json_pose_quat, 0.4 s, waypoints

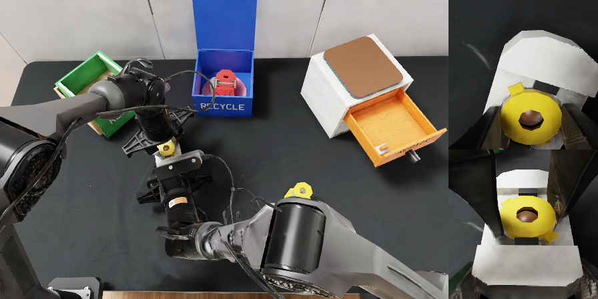R 301 140 24, 84 27 -47, 31 -95 1, 60. L 344 153 46, 1 1 -100, 60 -80 0, 39. Camera -1 -5 718, 44 3 -90, 0 -100 -3
{"right": {"position": [0.301, 0.140, 0.024], "rotation": [0.078, -0.846, -0.136, -0.510], "gripper": 0.060}, "left": {"position": [0.344, 0.153, 0.046], "rotation": [0.002, -0.949, -0.316, -0.008], "gripper": 0.039}}

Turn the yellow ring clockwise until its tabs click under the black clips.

{"right": {"gripper": 0.020}, "left": {"position": [0.344, 0.153, 0.044], "rotation": [0.002, -0.955, -0.296, -0.008], "gripper": 0.027}}
